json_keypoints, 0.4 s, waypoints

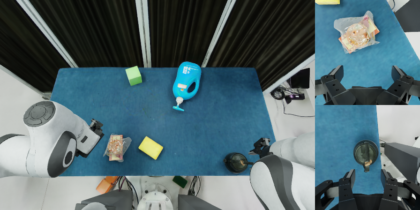R 269 -346 199, 0 2 -100, -100 5 0, 46. L 307 272 148, 1 -1 -100, -88 48 -1, 85. Camera 193 1 835, 39 3 -92, 7 -100 0
{"right": {"points": [268.8, -348.3, 319.4, 302.2, -347.8, 199.5, 236.7, -344.7, 199.3]}, "left": {"points": [305.9, 273.7, 268.0, 260.7, 297.3, 147.3, 352.4, 246.6, 148.6]}}

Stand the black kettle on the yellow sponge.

{"right": {"points": [272.8, -355.2, 288.6, 305.3, -355.9, 168.4, 239.4, -353.2, 168.7]}, "left": {"points": [300.7, 298.3, 283.7, 254.8, 323.9, 163.8, 346.6, 273.8, 163.6]}}
